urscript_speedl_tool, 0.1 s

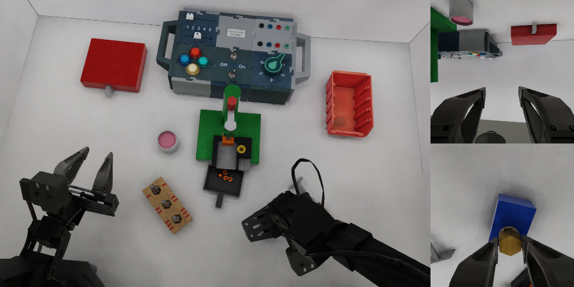R 138 718 42, -1 100 0, -92 0 -40, 24. L -225 590 154, 23 31 92, -97 0 24, 45. Camera 774, 1 96 29, 100 -1 0

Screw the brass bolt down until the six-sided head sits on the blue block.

speedl(in_tool([-0.003, 0.002, 0.001, 0.00, 0.00, 0.00]), a=5) # right
rq_move(255) # right
speedl(in_tool([0.000, 0.000, 0.000, 0.00, 0.00, 0.00]), a=5) # left
rq_move(85) # left
